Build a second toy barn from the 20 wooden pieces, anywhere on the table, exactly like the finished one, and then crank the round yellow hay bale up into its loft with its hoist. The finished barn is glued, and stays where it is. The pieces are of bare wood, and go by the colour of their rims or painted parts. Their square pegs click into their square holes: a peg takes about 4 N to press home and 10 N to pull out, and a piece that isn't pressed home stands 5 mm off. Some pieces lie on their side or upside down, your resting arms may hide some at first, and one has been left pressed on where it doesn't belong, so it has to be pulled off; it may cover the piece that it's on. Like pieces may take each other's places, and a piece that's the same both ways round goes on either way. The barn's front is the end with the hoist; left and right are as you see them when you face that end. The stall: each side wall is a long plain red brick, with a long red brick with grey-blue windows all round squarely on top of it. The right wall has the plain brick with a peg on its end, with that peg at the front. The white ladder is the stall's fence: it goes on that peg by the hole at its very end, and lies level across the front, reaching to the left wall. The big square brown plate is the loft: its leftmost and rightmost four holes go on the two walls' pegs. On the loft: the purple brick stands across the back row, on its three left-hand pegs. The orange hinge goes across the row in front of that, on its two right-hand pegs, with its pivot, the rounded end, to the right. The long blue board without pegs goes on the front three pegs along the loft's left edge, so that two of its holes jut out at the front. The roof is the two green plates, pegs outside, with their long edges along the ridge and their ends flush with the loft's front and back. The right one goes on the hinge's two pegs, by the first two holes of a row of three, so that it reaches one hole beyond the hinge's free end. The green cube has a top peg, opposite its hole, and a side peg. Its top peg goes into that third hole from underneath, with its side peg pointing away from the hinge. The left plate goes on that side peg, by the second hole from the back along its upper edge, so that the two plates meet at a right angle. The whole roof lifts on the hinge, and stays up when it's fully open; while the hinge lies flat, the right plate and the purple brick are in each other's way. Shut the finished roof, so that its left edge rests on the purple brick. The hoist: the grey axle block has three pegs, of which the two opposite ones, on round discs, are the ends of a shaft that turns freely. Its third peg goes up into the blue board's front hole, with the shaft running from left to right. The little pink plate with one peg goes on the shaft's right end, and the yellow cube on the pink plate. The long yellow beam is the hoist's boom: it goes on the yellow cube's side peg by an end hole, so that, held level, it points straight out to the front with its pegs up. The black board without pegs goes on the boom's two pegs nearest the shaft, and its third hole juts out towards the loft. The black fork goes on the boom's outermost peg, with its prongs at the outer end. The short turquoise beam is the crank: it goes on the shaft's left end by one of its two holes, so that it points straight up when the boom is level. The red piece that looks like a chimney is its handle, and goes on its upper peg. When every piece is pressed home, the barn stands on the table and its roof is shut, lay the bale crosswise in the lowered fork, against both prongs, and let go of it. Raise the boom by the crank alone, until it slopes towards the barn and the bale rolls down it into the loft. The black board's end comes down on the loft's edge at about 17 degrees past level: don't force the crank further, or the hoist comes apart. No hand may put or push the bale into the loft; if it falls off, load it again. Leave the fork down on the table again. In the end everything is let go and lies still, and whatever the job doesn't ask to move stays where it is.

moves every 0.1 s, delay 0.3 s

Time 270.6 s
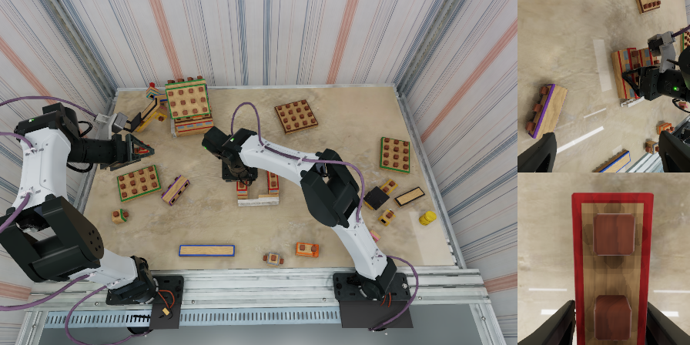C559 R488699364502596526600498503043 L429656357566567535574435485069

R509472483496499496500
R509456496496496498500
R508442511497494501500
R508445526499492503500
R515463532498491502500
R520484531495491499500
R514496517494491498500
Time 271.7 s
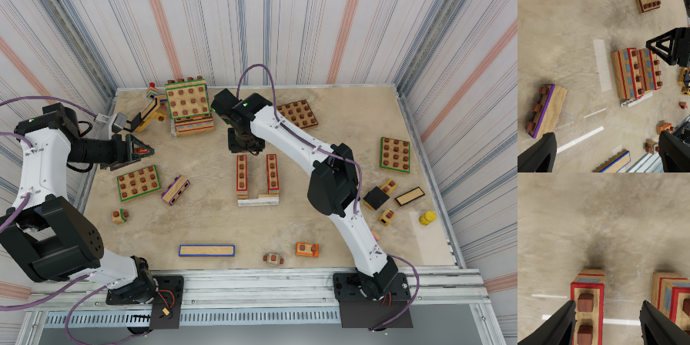C559 R493683380499596529600498508043 L429656357566567535574435485069

R515488521499492503520
R515491521499490503520
R515489528501490504510
R512489522501491504500
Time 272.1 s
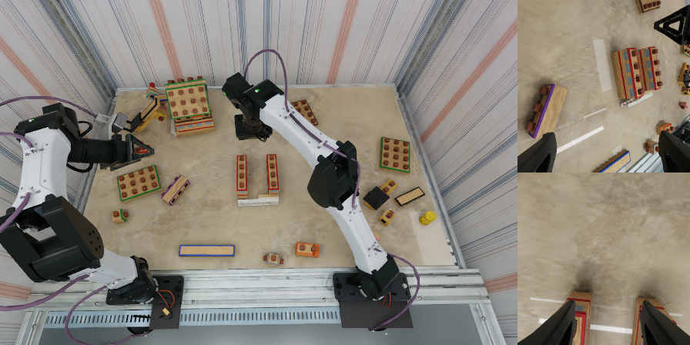C559 R498678391495595532599501511052 L429656357566567535574435485069

R515493523502491504500
R515497524503491503500
R514500529504490504500
R509499529505491505500
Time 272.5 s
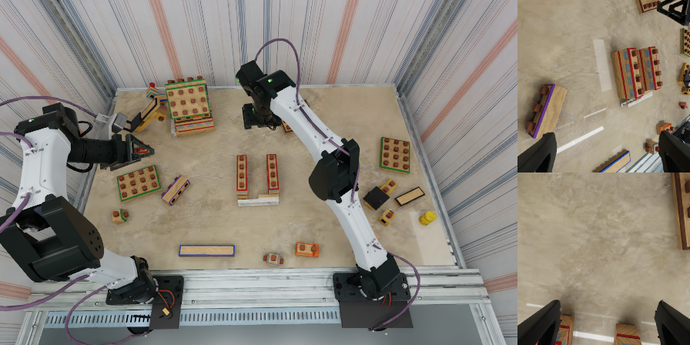C559 R504677401493593535599502515062 L429656357566567535574435485069

R510502532506491505500
R511501533508491506500
R513499537510490506500
R509496530508491506500
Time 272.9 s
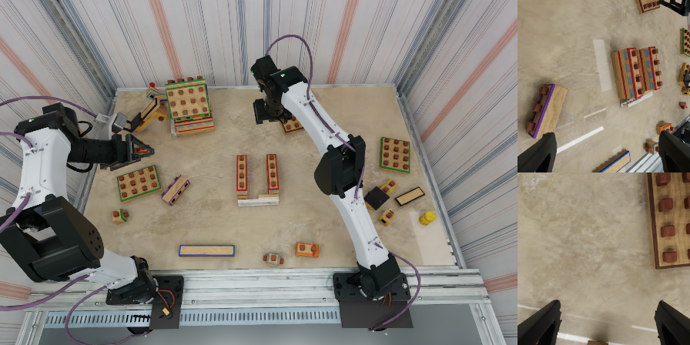C559 R512681408493593536598500519062 L429656357566567535574435485069

R511488531510491506500
R512491531511491506500
R516498533510491505500
R513497526508492504500
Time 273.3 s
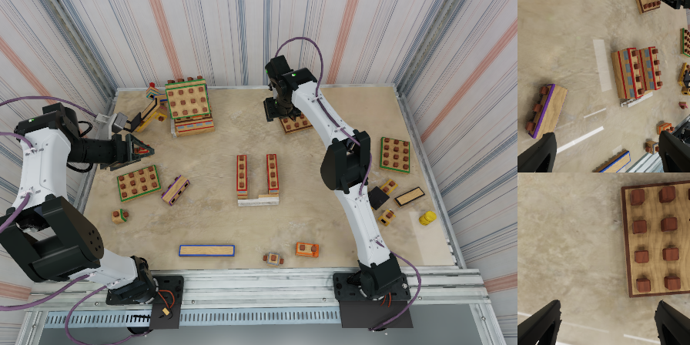C559 R520685416492592539598499522062 L429656357566567535574435485069

R512489527510492505500
R509493523508492504500
R508497519507492504500
R507496517506493504500
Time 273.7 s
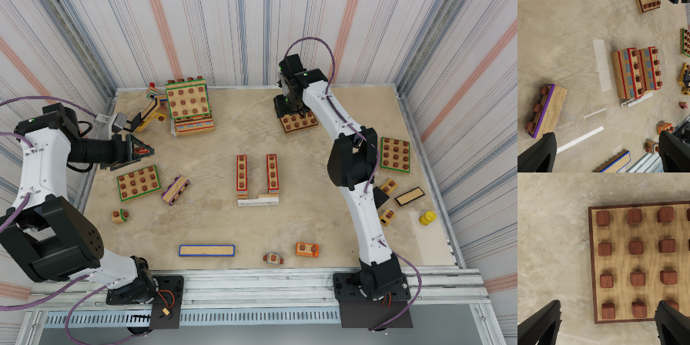C559 R528688424491590543597498524062 L429656357566567535574435485069

R505498515505493504500
R503494513505494504500
R500496510504495504500
R499498508503495504500
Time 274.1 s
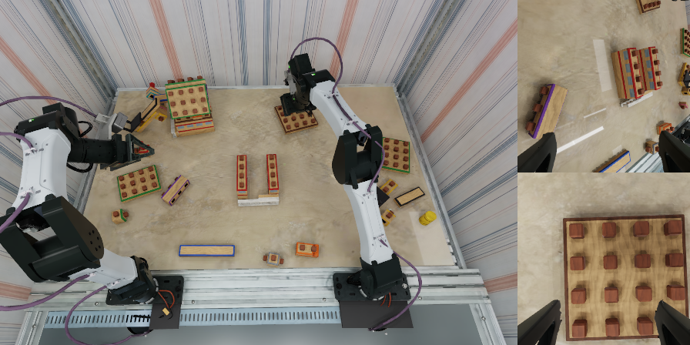C559 R533690428491589545597497526062 L429656357566567535574435485069

R499499507503495504500
R501498507503496504500
R502498507503496504500
R499492508504496504500
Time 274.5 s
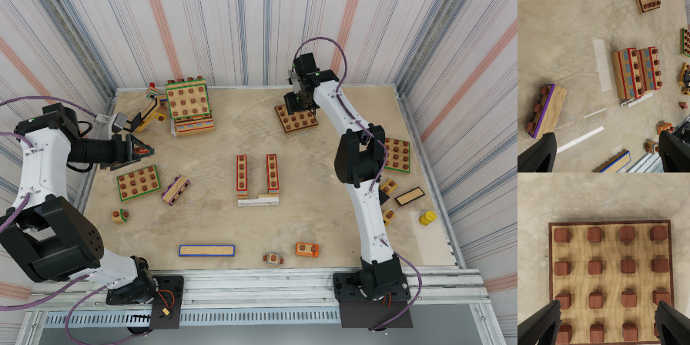C559 R535691429491588546596496526062 L429656357566567535574435485069

R496489508504495505500
R493487507504495505500
R492488506504495505500
R492488507504496505500
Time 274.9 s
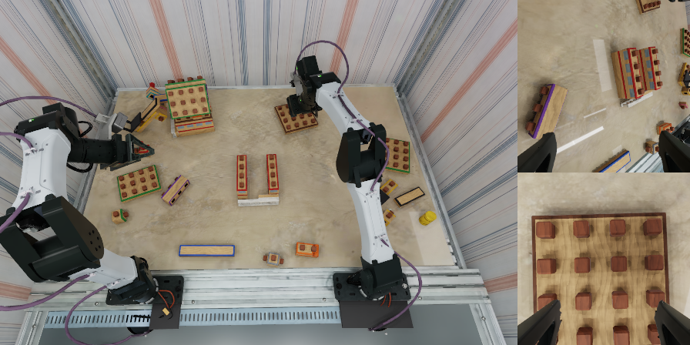C559 R538694429492589545596495526062 L429656357566567535574435485069

R492487507504496505500
R494488506504496504500
R496488506504497503500
R497489505503498502500
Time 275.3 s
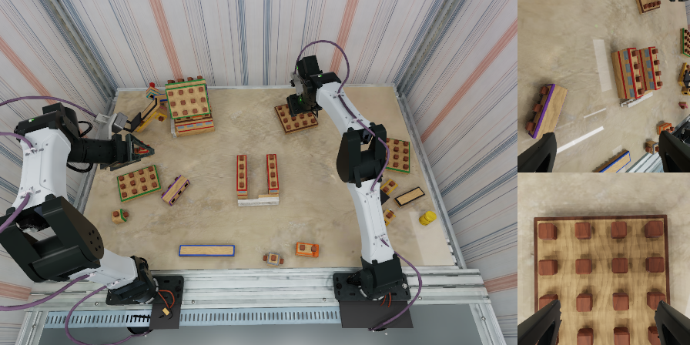C559 R537694429490589545596497527062 L429656357566567535574435485069

R498491503
R499492502
R500497500
R500498499
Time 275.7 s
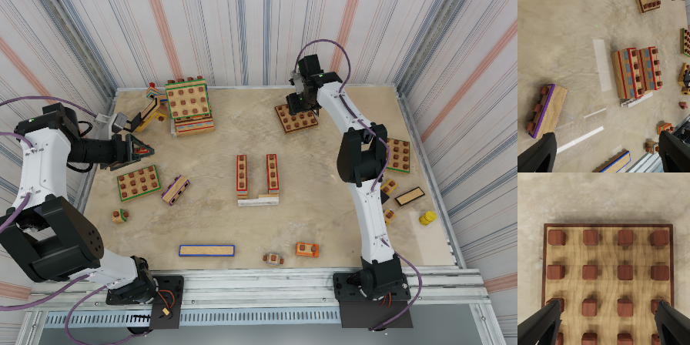C559 R536692431486587547595499530062 L429656357566567535574435485069

R500498499
R501498499
hold
R501498499
R500498499
hold
R500498499
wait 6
R500506503501501500500
R499513507502501500500
R499520508
R499526508
R499530506499501499500
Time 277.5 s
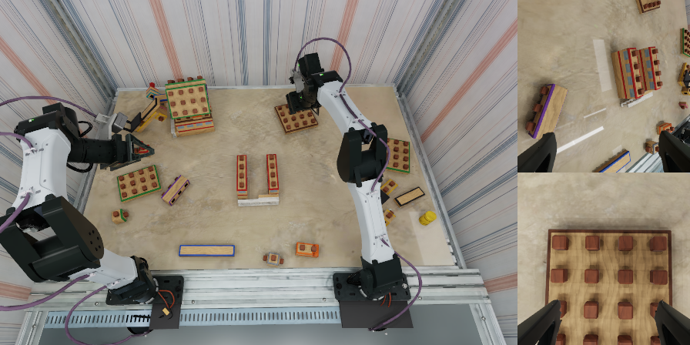C559 R536691431486587548595499530062 L429656357566567535574435485069

R500528505
R500529506
R500532507
R499533508
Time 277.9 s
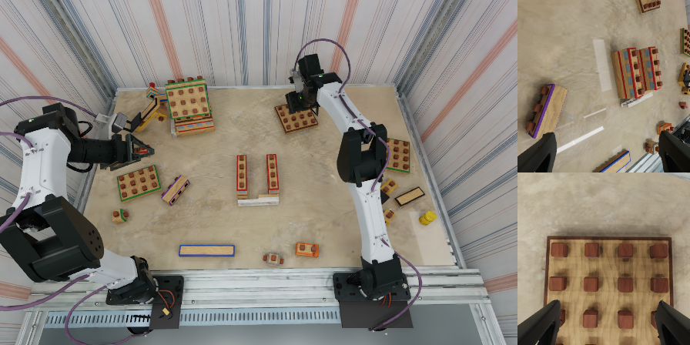C559 R535692432485586549595499530062 L429656357566567535574435485069

R499530507
R499528508
R499526509
R499526509
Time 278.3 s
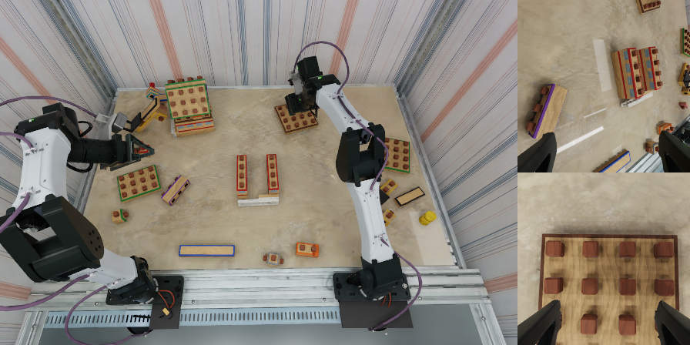C559 R535696433486586548595499530062 L429656357566567535574435485069

R500525507
R500524505
R500522505
R500521505
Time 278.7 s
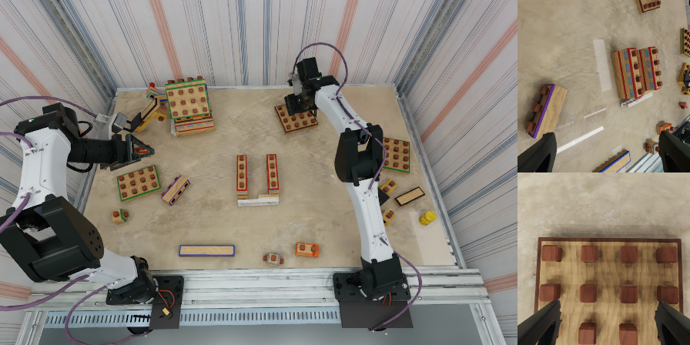C559 R535697434485586549595499530062 L429656357566567535574435485069

R500521505
R501520504
R501513502
R501503502
